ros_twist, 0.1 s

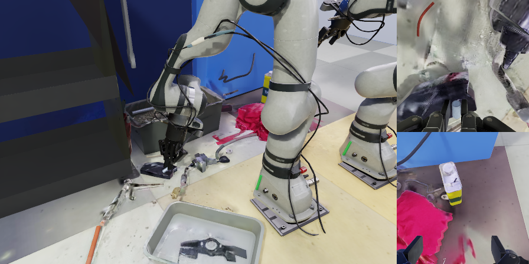R 347 -276 383, 47 -2 -88, 0 -100 2, 89. L 270 525 40, -15 36 -92, -92 -39 0, 19. Camera -510 787 724, 75 -38 -54, -45 -89 0

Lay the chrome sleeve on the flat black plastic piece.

right_twist: {linear: {x: 0.000, y: 0.000, z: 0.000}, angular: {x: 0.00, y: 0.00, z: 0.00}}
right_gripper: {position: 0.089}
left_twist: {linear: {x: 0.000, y: 0.000, z: 0.000}, angular: {x: 0.00, y: 0.00, z: 0.00}}
left_gripper: {position: 0.023}
